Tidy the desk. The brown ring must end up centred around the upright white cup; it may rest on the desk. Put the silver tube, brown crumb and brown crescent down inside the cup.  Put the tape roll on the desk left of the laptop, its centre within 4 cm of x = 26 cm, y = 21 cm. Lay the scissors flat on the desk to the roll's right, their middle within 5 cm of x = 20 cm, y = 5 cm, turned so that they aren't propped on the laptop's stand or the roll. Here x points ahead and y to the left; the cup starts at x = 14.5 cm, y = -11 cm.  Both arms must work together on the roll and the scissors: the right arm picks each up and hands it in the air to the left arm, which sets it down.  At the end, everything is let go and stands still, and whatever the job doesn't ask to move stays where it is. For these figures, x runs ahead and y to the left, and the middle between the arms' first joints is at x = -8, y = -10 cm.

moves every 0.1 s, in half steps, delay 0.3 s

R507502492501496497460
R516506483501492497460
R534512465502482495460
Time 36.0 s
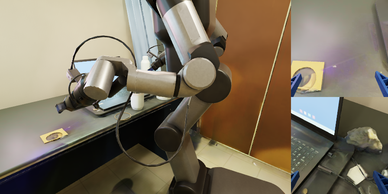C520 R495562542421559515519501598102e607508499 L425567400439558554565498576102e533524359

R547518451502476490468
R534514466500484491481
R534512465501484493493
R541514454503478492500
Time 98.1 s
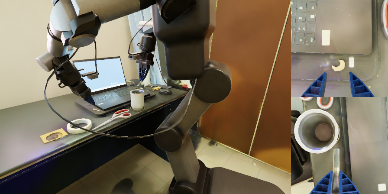C520 R493558476482597485434499575009e541492540 L429580442531588535575500434031e449487376

R493500474503498496492e448474486
R494500480504496498492
R494500485
R498500488501498497492e471474492
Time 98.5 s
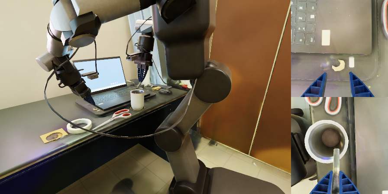C520 R492558470485598486432500574009e530489536 L429580442531588535575500434031e449487376

R497500490e469464496
R495500494
R498500492502498499492
R498500488e472472490
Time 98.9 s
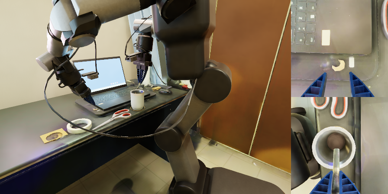C520 R492558467487598487431501573009e525486535 L429580442531588535575500434031e449487376

R496500493e472462494
R496500502
R498500505
hold
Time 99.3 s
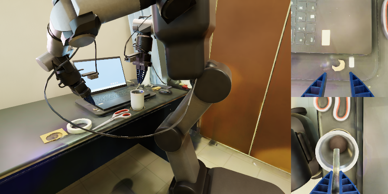C520 R492558464487598487431501572009e521482534 L429580442531588535575500434031e449487376

hold
hold
hold
R499504498504500495492 L505508504499502503500
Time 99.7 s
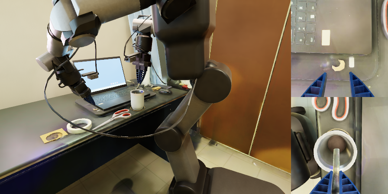C520 R491558465487598487431500572009e519480533 L429580442531588535575500434031e449487377

R498510496506500495492 L506516508497506504500
R495522494511500490492 L511528512496508502500
R495534494516500483492e439476448 L510538515496508502500
R492542488520500478492e427472428 L509534509
R484542495524498481492 L506524503
R491528496516498487492 L502514499
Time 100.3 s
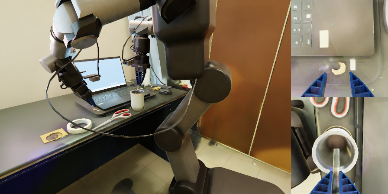C520 R491562464494600493431501572009e514480528 L430584443530590532573500431031e449488380

R495524496512500492492 L503506501
R496526497509500491492e471482457 L502504504
R498526496509500491492e471474457 L504504503
R491516505510500497492 L505504504
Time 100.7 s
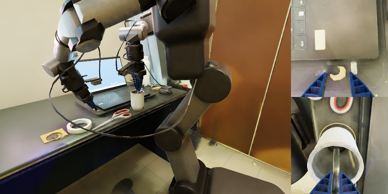C520 R489569462506600506431500572009e503478516 L430588443531590531572500430031e450491383

R497514499 L504504503
R500514500e488480481 L504502503
R502512499501498497492e485474481 L504502503
R496508505 L502504504
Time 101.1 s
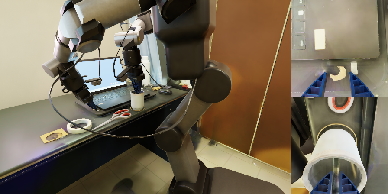C520 R489573462511599511431500572009e499476509 L430588443531590531572500430031e450491383

R498510501 L502504504
R502508499502500499492 L504504503
R502508499e494492488 L504504503
R502510499e494492489 L504504503
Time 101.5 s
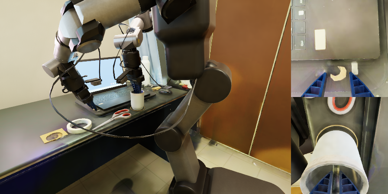C520 R489575462512599511430500572009e497473506 L430588444531590531572500430031e450491383

R497506504 L504504503
L505504502
L504504500
L503504501
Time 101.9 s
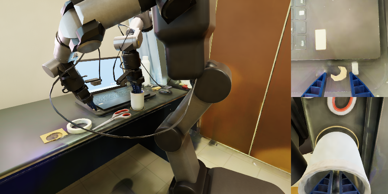C520 R489577462513598512431500572009e497472504 L430588444531590531572500430031e450491384

L504504500
L504504500
L503504501
L504504500
L504504500
L503504501
L504504500
L504504500
L504504500
L504504498
L504504498500500500494
L504504500500500500494
L504504498500500500488
L502504499500500500488
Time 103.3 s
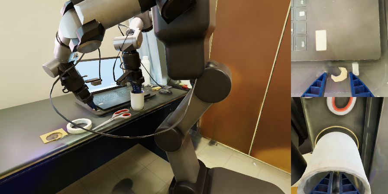C520 R489577462513598512430500572009e497472504 L430588444531590532572500430030e450492384

L502504499500498500488
L502504499500498500489
L502504499500500500494
L502504499500500500494
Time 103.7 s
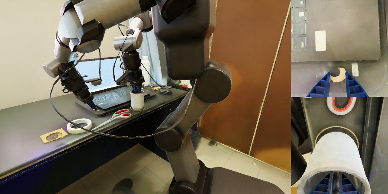C520 R489577462513598512430500572009e497472504 L430588444530590532572500430020e450491383

L502504499500500500494
L502504499500500500504
L502504499
L502504499
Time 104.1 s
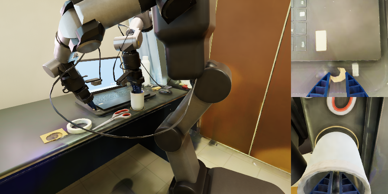C520 R489577462513598512430500572009e497472504 L430588444530590532572500431020e450491383

L502504499
L502504499
L502504499
L502504499
L502504499
L502504499
L502504499
L502504499
L502504499
R500500500500500500514 L502504499
R500500500500500500505 L502502499
R500488500 L504492500
R500478500 L504482500
R500458504498502501500 L513468504496494502500
R501446511496502505500 L521456510495488503500
R502448530491500509500 L541454515493484504500
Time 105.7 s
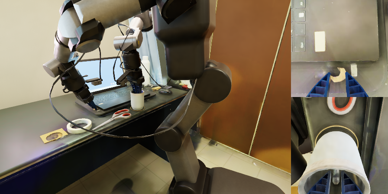C520 R489575462513598512430500571013e497470506 L431587444531590532572500431020e449489381

R506456546487500514500e535446581 L554458517491476505500
R507476562484502517500e554462596 L562464520490478503500
R510496571484502517500 L558470517490480503500
R516506557488504511500 L543478514493484504500
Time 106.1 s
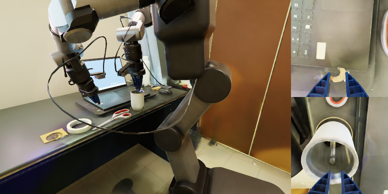C520 R489566466508599507430500572013e500465514 L437580446524592530581498441020e447483375

R516510557488504511500 L540480513493486504500
R512514562485502515500e592514578 L546478515491480505500e497492506
R518518565488504511500e595518570 L547478516493484504500e498496510
R517518559487504509500 L549480517494484501500
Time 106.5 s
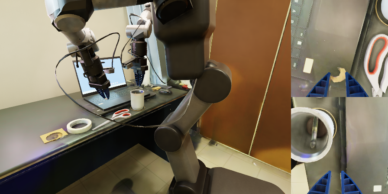C520 R490565478495600497431499572013e513460531 L447574449518595527590496456020e446476374

R512520563486502512500 L549478517492480502500
R514522567488504511500 L549478517493482504500
R515524569489506510500e590506530 L549480517493484504500
R513522572489504513500e587506525 L551482516490482503500
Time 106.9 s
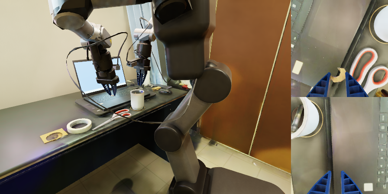C520 R491569492484597485430500572013e533461545 L457570452511597523596495474020e445474377

R511522569488506511500 L549482517492484502500
R510522571489506510500 L555484519493484504500
R512524571489504513500 L557488520493482504500
R512522568489506510500e547506505 L557490520495486503500e509514552
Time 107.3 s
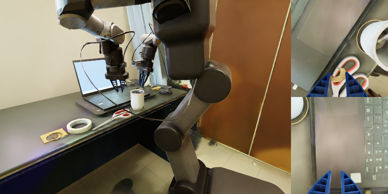C520 R493573503476594477431500572013e547461550 L466567454506598518599496487020e445474384

R510516546496506505500e533512503 L533492512496492502500
R502510535496506505500 L532496510496494502500
R502508530494502505500 L532498510496492502500
R504510538497504506500 L536498513497494499500
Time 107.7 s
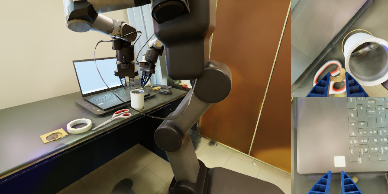C520 R494577516468590470432500573013e556461551 L476565457502599513600498500020e446476394

R502508530496504505500 L527498509497494499500e505484536
R503506523497502504500 L522498507498496501500e506480533
R502504517497502504500 L513498504497498504500
R503504514 L513500504498498501500
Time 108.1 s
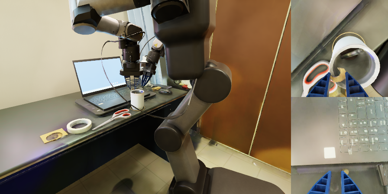C520 R495578521464587467432500574013e560463551 L482565459501599511600499506020e447477400

R503504514 L512500505
R501502511498502501500 L511500503498498501500
R502502508496500502500 L511500503498496501500e505488518
R502504508 L511498503e505486518
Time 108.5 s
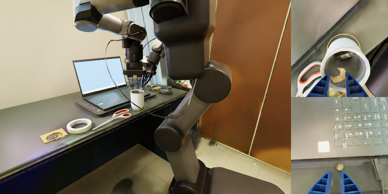C520 R495579525462586466433500574013e563465551 L485564460500600510600500508020e448474405

R502502508498502501500 L508498503
R499500503 L507500501
L504500500
hold
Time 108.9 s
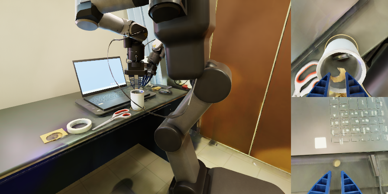C520 R495580527461585465433500574013e564466551 L487564461499600509599500510020e449474407

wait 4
L503508501
L502518499
L500528500
L500530500
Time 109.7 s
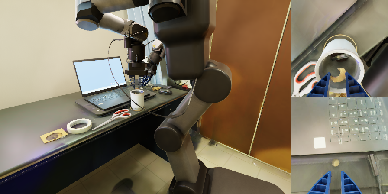C520 R495580527461585465433500574013e565467551 L487565461499600509600500510020e449474408

L501526497
L501514497
L500512500
L500514500
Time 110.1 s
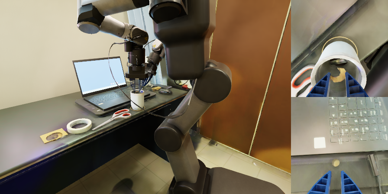C520 R495580527461585465433500574013e565467551 L487570461499600509600500510020e450477408

L499514498
L500512500
L500512500
L502508499
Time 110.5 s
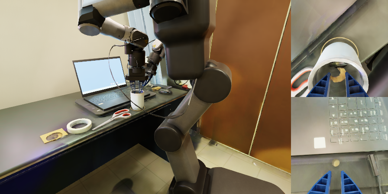C520 R495580527461585465433500574013e565467551 L487572461499600509599500510020e450478408

L500508500
L500510500
L499506498e502516495
Le502512495
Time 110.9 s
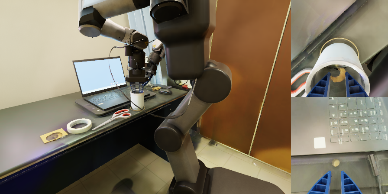C520 R495580527461585465433500574013e565467551 L487574461499600509599500510020e451480408

hold
hold
hold
R500500500500500500510 L497500499500498500514
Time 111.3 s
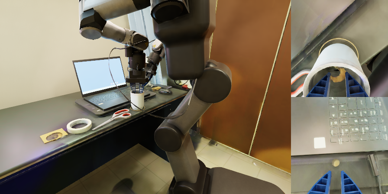C520 R495580527461585465433500574013e565467551 L488575461499600509600500510020e451481408

R500500500500500500510
R500500500500500500506 L498488501500498500496
L499476498498500501492
L489454492503500501495
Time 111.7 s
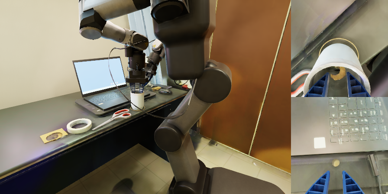C520 R495580527461585465433500574022e565467551 L488575461499600509599500510029e450480407

L479442486508500503500
R495506496 L463450472513498503500
R490512489 L456462462517498502500
R490514489 L458472463514498502500
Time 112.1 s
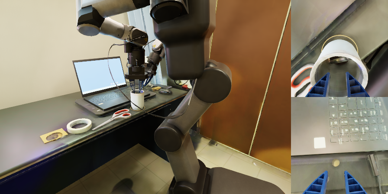C520 R495580527461585465433500574023e564467551 L486568459499599510599500511022e449477404

R491520491 L459480460514498502500e492496401
R491526491 L453484457517498502500e500500383
R492528488 L452488451518496500500
R496518493 L470492468512498501500
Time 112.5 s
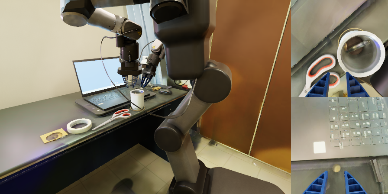C520 R494582525461585464433500574023e563469551 L478561453497598521599501511022e445471388

R500512500 L467492467510498502500
R502512504 L459488460514498502500
R500514500 L446488447514496502500
R498508501 L471494465509498500500
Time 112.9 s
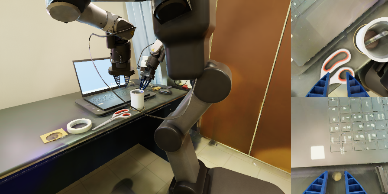C520 R492587523461585465433500574023e560473550 L469557445496594533599500512022e447468366

R498504501 L469494466509496500500e530486440
L459488460514498502500e543476426
R500504500 L447490449514494502500
L466494466509496500500
